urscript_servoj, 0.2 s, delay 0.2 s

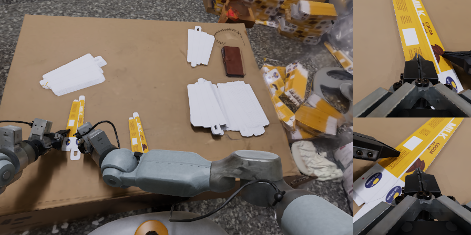R joints -24 84 -58 69 59 -7 34, 480 223 11, 65 50 -58, 57 -82 -6, 0. L joints 50 -34 16 -85 -62 10 5, 488 264 11, 63 -39 -68, -36 -91 19, 0. Camera 121 35 804, 44 -19 -88, -13 -98 15
servoj([-0.4161, 1.4743, -1.0134, 1.2101, 1.0363, -0.1218, 0.5921]) # right
rq_move(255) # right
servoj([0.8761, -0.5969, 0.2713, -1.4873, -1.0900, 0.1786, 0.0799]) # left
rq_move(255) # left

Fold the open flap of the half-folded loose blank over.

servoj([-0.4028, 1.4539, -1.0089, 1.2630, 1.0465, -0.1561, 0.6165]) # right
servoj([0.8817, -0.5733, 0.2672, -1.5285, -1.1076, 0.2055, 0.0692]) # left
